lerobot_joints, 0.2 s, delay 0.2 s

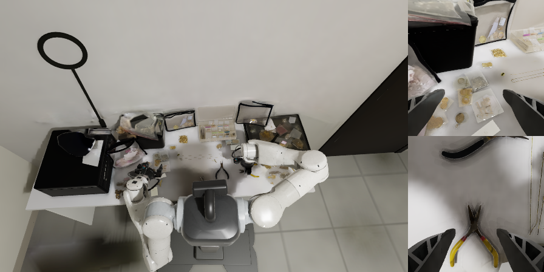R joints 18 -31 -46 -114 29 42 44, 327 -245 48, -1 0 -100, 100 -1 -1, 59. L joints 116 -82 -124 -134 6 50 -51, 354 302 129, 78 -22 -58, -26 -97 1, 82. Camera -174 21 1326, 51 -2 -86, -6 -100 -2
{"right_j1.pos": 18.0, "right_j2.pos": -30.5, "right_j3.pos": -45.7, "right_j4.pos": -114.1, "right_j5.pos": 29.5, "right_j6.pos": 42.5, "right_j7.pos": 44.0, "right_grip.pos": 72, "left_j1.pos": 116.3, "left_j2.pos": -81.5, "left_j3.pos": -123.8, "left_j4.pos": -134.3, "left_j5.pos": 6.3, "left_j6.pos": 50.0, "left_j7.pos": -50.9, "left_grip.pos": 100}

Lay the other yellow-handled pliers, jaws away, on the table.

{"right_j1.pos": 14.6, "right_j2.pos": -31.8, "right_j3.pos": -45.2, "right_j4.pos": -112.5, "right_j5.pos": 30.5, "right_j6.pos": 42.1, "right_j7.pos": 40.9, "right_grip.pos": 38, "left_j1.pos": 116.3, "left_j2.pos": -81.5, "left_j3.pos": -123.8, "left_j4.pos": -134.3, "left_j5.pos": 6.3, "left_j6.pos": 50.0, "left_j7.pos": -50.9, "left_grip.pos": 100}
